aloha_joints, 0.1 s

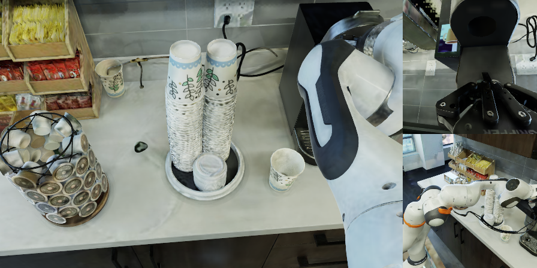R joints 113 -23 -130 -89 2 159 -25, 760 -327 392, 81 -10 -57, 11 99 -2, 1. Camera 147 -7 850, 60 3 -80, 4 -100 -1
[1.967, -0.401, -2.267, -1.561, 0.033, 2.769, -0.431, 0.01]

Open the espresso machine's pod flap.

[1.968, -0.398, -2.260, -1.540, 0.042, 2.760, -0.416, 0.00]
